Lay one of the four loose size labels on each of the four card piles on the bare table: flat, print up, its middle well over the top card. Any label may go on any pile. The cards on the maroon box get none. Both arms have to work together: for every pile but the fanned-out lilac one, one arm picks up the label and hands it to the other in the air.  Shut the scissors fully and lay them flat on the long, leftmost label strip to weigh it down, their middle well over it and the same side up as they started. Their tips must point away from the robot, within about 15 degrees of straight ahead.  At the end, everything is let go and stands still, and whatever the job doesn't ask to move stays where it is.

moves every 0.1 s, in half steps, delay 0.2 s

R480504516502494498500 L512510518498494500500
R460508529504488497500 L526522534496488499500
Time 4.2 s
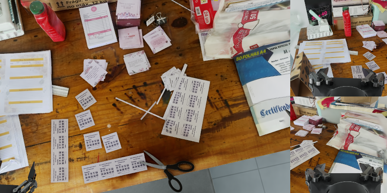C577 R605756306456560567582497557090e599735177 L411755264502559581600502497089e443713124

R421516536507478493495e536482505 L555532561495482495491
R393524535509472491495e540478501 L567542579493476495491e377510547
R373534516505466491492 L582550583491480495488
R373534512507468491495 L584560583489476495492e359548623
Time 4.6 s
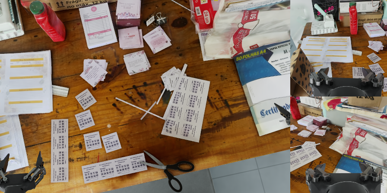C577 R591759313450559564574490567086e602735179 L416761274490562578599501512082e435719132

R373530512509468491493 L586570585487472494490e410588654
R372530510509468491495e517506528 L583576589484472496493e470614670
R372528510509468491494e518506535 L583572591486474496491e529622669
R372530506509468491500 L581564591490476497494
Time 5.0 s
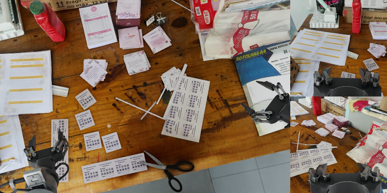C577 R566766315441560555556481580079e605735183 L429773290477568570595499532071e421730153

R372528504511468491500 L568566583491474495500
R373528502511468491500 L567570579489474495500e583558625
R393524503507474493500 L549562563490478497500e547532607
R413520503505478495500 L538554549492484499500
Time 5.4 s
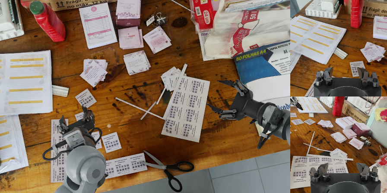C577 R541773316435561545535471589075e607737191 L444785307466573559586499550065e435749180

R443514503504486497500 L521544527494488499500
R461508503504490499500 L514536516496492499500e491500539
R482504502 L501520504e477496525
R494500503 L498506502
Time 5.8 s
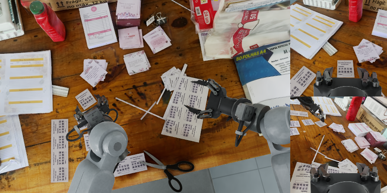C577 R527776316431561539524468592075e607740198 L450794314462576553581499558065e441752193

hold
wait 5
L500506500
L500510500
L498512500e474494511
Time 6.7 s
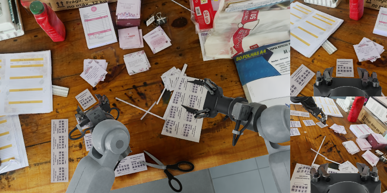C577 R527776316431561539523468592075e607740199 L449795315462576553581500559065e438752196

L498508500e470492514
L498506500
L502510500
L500512500
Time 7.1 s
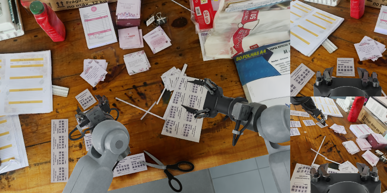C577 R527776316431561539523467592075e607740199 L449797314462576553581500559065e435751196

L498512498e487496508
L500508498e485496510
L500506500
L502508502
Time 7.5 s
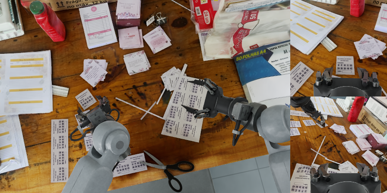C577 R527776316431561539523468592075e607740199 L449799314462576553581500559065e433750197

L500508500
L500506500
L500508500
L500510500
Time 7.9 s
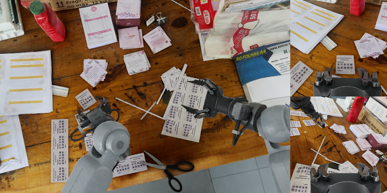C577 R527776316431561539523468592075e607740199 L449800314462576553581500559065e433750197

L500510500e493498507
L500500500
L500500500500500500500
hold
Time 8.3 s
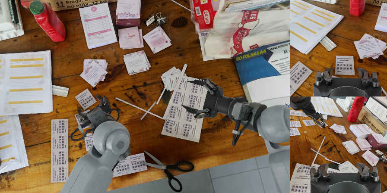C577 R527776316431561539523468592075e607740199 L449800315462575553581500559065e432750198

hold
hold
hold
L500504500500500500488
L500504500500500500488
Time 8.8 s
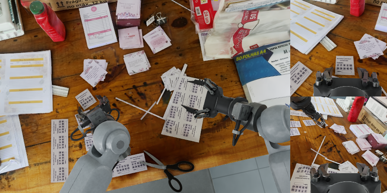C577 R527776316431561539523468592075e607740199 L449800315461575553581500559065e432750198

L500504498500500500479
L502506498498500500484
L504506497498500500490
L504506499498500498493
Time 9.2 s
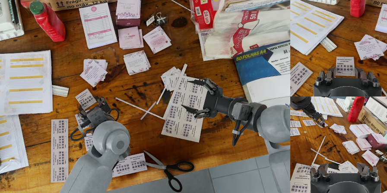C577 R527776316431561539523468592075e607740199 L448800315461575554581500559048e431750198

R496502499 L506500499500508500493
R490504501500498498500 L506496499500514502493
R482506500502496498500 L510486497501526506490
R476508501502494498500 L514474500505538507490
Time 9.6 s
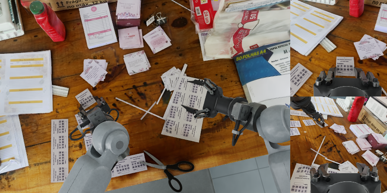C577 R526777316431562539523467592075e607740200 L449800315463575555583501555048e428748197

R474510501502492498500 L522464503507546509504
R473506503502492498500 L526460505508550513500
R474506501502494498500 L533460506509552511490e403440516
R474506501502494498500 L533464506507552511490e400430528
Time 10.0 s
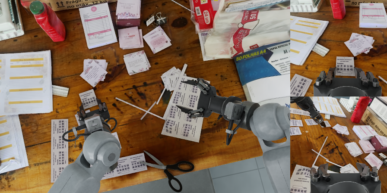C577 R521779316431562537518465592075e606741203 L454796315480571568597506522048e412740196

R474508501502494500500 L535464508508554513490
R471506502502494500500 L540468505508554513490
R472508500500494498500 L538472503506552513504
R472506500502492498500 L538472505509552511500e443434535
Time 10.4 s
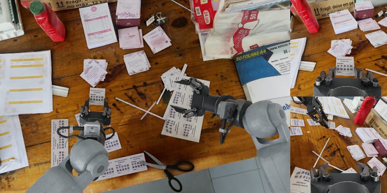C577 R516781317430563535513464592075e605743206 L461791315503567574597515483048e396727200

R472506500502492498500e474516511 L539472507509552511490e449432540
R472506500502494498500e467518508 L538474505506552513490
R468502500502494502495 L539476507506552513490
R470504498500492500495 L533482506508552513490
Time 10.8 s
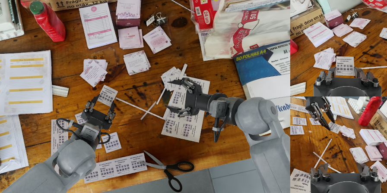C577 R511782317430563533509462592075e603744209 L469788315523565572585522452048e388717205

R472504500500494498500 L531484508509550511504
R470502500502494498500e463518507 L530486506506550513500
R470504498502492500500e455520502 L531486508506550513490
R468500500502494502500 L533486510508550513490
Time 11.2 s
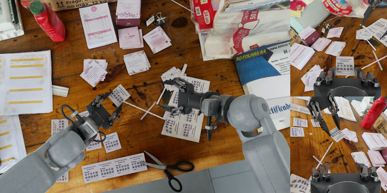C577 R506784317430564530504461592071e599747211 L478785315545565561558531425048e384709212

R471500502502494500500 L535488508508552513490
R470502498502494498500 L535488508507552511504
R476502499502494498500e469512506 L527490511507542509500
R478500497e467512504 L521492511507532509490
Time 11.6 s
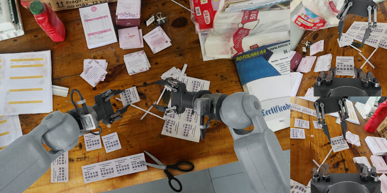C577 R501784317429564528500460591071e593749213 L486783314560567543523538410048e384704221

R482496500 L515496506503522506490
R488496498500498500500 L513496508503516504504e510506515
R494498499 L505498507504508502500e505508505
L503494504502502500490
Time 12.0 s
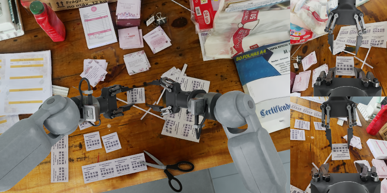C577 R498784317428564527498459591071e590750214 L489783315563570534504541409048e385703227

L502496502
L501496504
L501496504502500500504
L501496504
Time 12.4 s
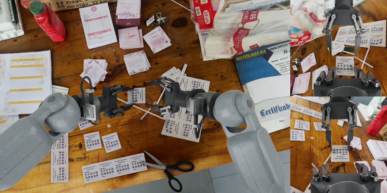C577 R498784317428564527497459591071e590750214 L489783315564570533503541409048e386704228

L502496502502500500490
L502496502
L502496500
L502496500
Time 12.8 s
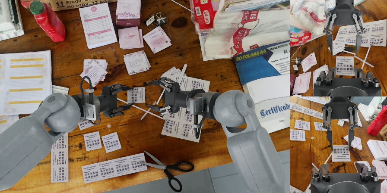C577 R498784317428565527497459591071e590750214 L489783315563569534504541409048e386704228

hold
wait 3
R488502498
R480502496502502502500
R478502497502502502490
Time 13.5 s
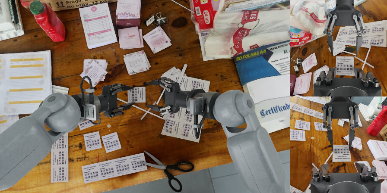C577 R496784317428564527497459591071e589751214 L489782315564569534503542409048e386704228

R482502496500500502490
R490500499500500500473
R498500502500500500478e485504494
R500500502500500500486e487504492
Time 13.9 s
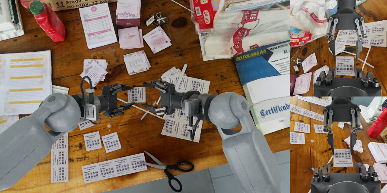C577 R494785316428564527498459591056e587751213 L489782315564569534503542409048e386704228

R498500500500500500493
R500500498500500500493 L500500500500500500514
R500500498500500500493 L502500500500500500514
R512502520494504501490 L479502489494498499512
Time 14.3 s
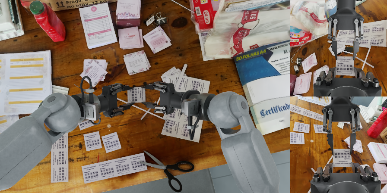C577 R494785317428564527498458591048e586752214 L489782315564569534503542409050e385703227

R525504539490506501490 L456502478488496498505
R517504589484510500490 L427508454482492498505
R501508623476512501490 L416512433476490497500
R480502641475514503490 L414522417474490497506
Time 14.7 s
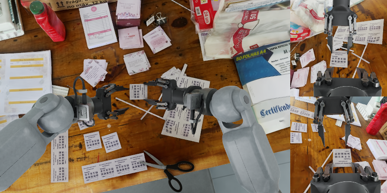C577 R496787327429566523502469595048e582751226 L478783309563572530508532406064e382700220

R469502637475514503490e451476647 L420524415474490495505e477482427
R461506630475512503490e448464643 L425532410472490496500e483486429
R463512630476512501490 L426534412474490497500
R466512609480510501490 L441536428478492497500
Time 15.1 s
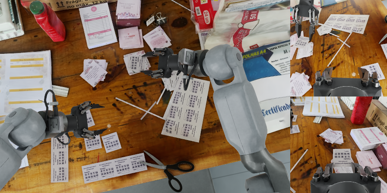C577 R492789350430569518511486598048e574748248 L463788294563575521515515402069e377695209

R469512587484508502490 L449540443482492498500
R479514558488506500490 L468536464486494498500
R485512536492504501490 L477534477490496501500
R492508519 L491520491
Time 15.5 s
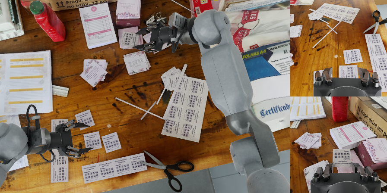C577 R487793367430570513518499598048e565740267 L454794282564576515520503402069e375693202

R497502508 L497510494
L498506498
L498504498
L499504496
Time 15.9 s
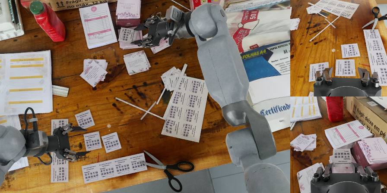C577 R486794369430571513518500598048e563737271 L453796281564576514520501402069e375693202

L499504496
L498504498
hold
hold
hold
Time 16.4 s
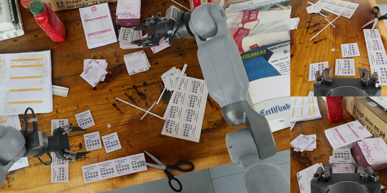C577 R486794370430570513518500598048e562737271 L452796281563576514521501402069e375693202

hold
R502508500 L498510500
R504516501 L496518499
R502518498 L494522499
R502516498 L496520499500498500500
R500512498 L498516500
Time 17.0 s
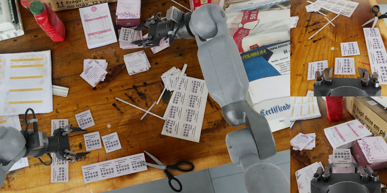C577 R486796370430570513518500598048e562737271 L452799281564576514521501402069e376694203

R500510498e484502496 L498512500
R500506498500500498515e484502496 L498506502500500502478
R495502495498500500515 L496506499500498502478
R499502496498500500511 L496506498500498502484
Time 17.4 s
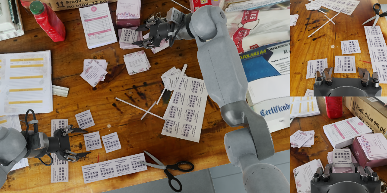C577 R486798370431571514519499598054e561738271 L452800281564575514521501402059e376695203

R501502496 L497508496500500502494
R503488492502498500500 L498494500502502502494
R503474488506496501500 L500482502504502502494
R517464464512494500505 L519460523512504503504
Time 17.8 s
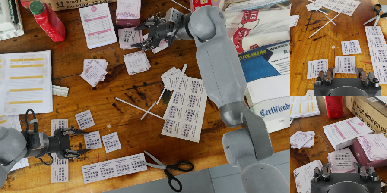C577 R486796369430570513518499598061e562740268 L452800281564575515521501402054e376695203

R528460437516492498505 L541444543518508502500
R540470406519490496508 L564440565522510501500
R544478389521488497506 L575448576524510503500
R546488379523488497508 L583454579524512501500e521542541
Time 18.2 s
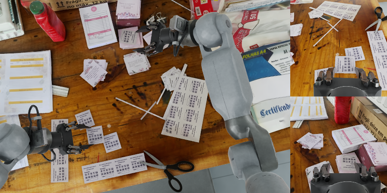C577 R490788359430569517512488598067e568745257 L458793288563575520517511402054e377696205

R544492377523488497506e588524376 L583460579524512501500e527548544
R538496376523488497505e588512376 L583470577524508501500
R536502374523486495500 L583474577524508501500
R520504390517490496500 L569480563520508503500
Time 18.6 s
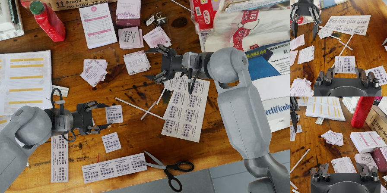C577 R498784333429566524503469595076e582751232 L477785306564572528508531405054e382704216

R510506408512492498500 L554488551516506502500
R493504441510494499500 L536496531510504501500
R486506464506496499500 L528498518508502503500e517520512
R486500482 L511498509e510514501
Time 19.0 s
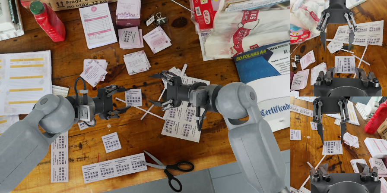C577 R499784318428564526498460592076e590751217 L488783315564569533503540408054e387709223

R493500491 L506496503
L500494502
L500496502
L502496502
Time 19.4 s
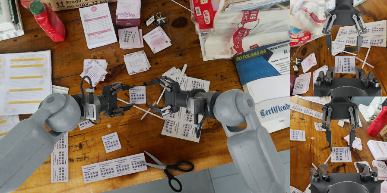C577 R497784317428564526497459591076e590750214 L489782315564569534503541409054e388710224

L502496502
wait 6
R490500499
R482502500
R480498499498500500490
R486498502498500500490
R492500501500500500473
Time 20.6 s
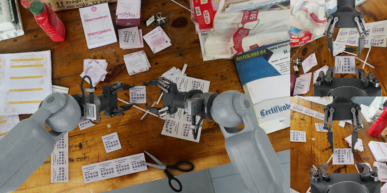C577 R495784316428565526496459591071e589751215 L489782315564569534503541409054e388710224

R498502502500500500478e486504496
R500502500500500500486e486504496
R500502500498500500493
R500502500498500500493 L500500498500500498514
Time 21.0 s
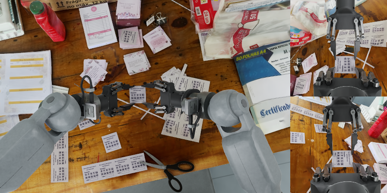C577 R494784317428565526496459591054e587751215 L489782316564569534503541409054e388710224

R500502500498500500493 L500500498500500498514
R515504512492504501490 L476502485492496499511
R529504528486508502490 L451504470484490498500
R521508569478514501504 L432514433476482497500
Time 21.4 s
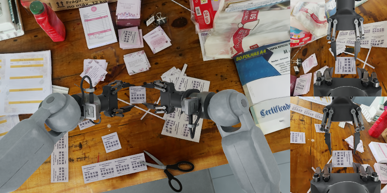C577 R495785317428565524498463593054e585752219 L487782313564570532506538408067e386708220

R506514599470518500500 L430524398470480494500
R481512615469518502490 L439534379467480494500
R470516611469518504490e456486625 L449538381467480494500e476476416
R467518587473514505504e465482602 L464540401472484496500e486486434
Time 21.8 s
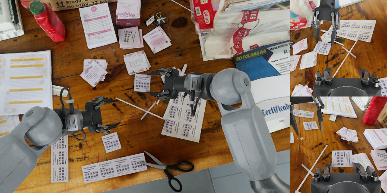C577 R497789333431569519508482598054e581751232 L474786297562573527519519404067e381704210

R477522570480512501500 L472540422478486497500
R485520542486508500490 L486532454486490496500
R487518525490504501490 L489532472488492498500
R495510511496502501504 L493520489494496499500
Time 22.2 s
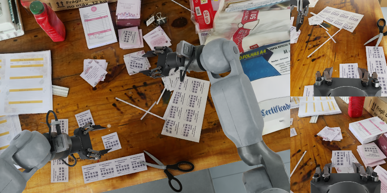C577 R492794346431571513517498599054e574749248 L468794281562575521529503404067e378701199

R497502506 L492512497
R498498502500502500490 L494506501
L494506499
R500498502500500500504 L496506499
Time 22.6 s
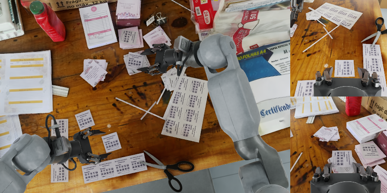C577 R491795347430571513518500598054e572748251 L468795279562576520530501405067e378701199

L496506499
R500500502500500500490 L496504499
hold
R500500502500500500504
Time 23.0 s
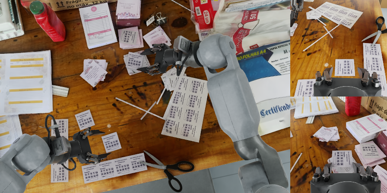C577 R491795347430571513518500598054e572748251 L468796279562576520530501405067e378701198

R500500500
R500500500500500500490
hold
R502506500500500500504 L500510500
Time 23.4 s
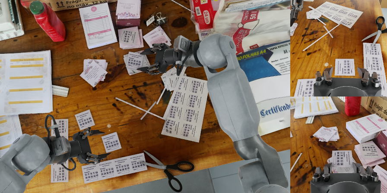C577 R491795347430571513518500598054e572748251 L468796279562576520530501405067e378702199

R506512499 L498518502500498500500
R506516499500500500490 L500522500
R504518499 L500522500
R504516499500500500504 L500516500
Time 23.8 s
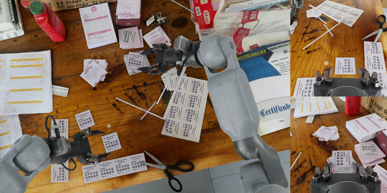C577 R492797348430571513518500598054e572748251 L467799280562576521531501405067e379702199

R502512498 L500510500
R502508498500502500515 L500506500500500500480
R500504498500502500515 L500506500500498502480
R500502498498500500511 L496506498498498502486
